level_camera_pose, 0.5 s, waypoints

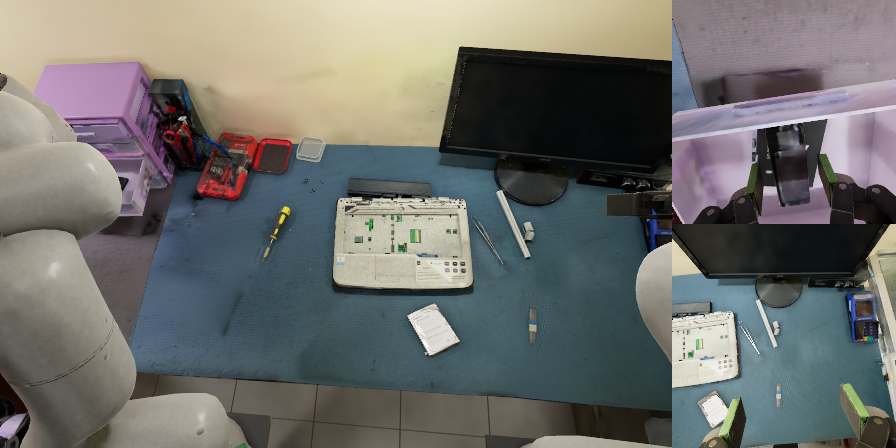R 385 571 320, 5 87 49, 100 -2 -6, 88. L -624 869 593, 0 100 7, -100 0 5, 55. Camera 983, -6 88 47, 100 7 0
R596643330505587549600498494088 L344717398500600507400500505055

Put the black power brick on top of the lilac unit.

L344719399500600507400500505011
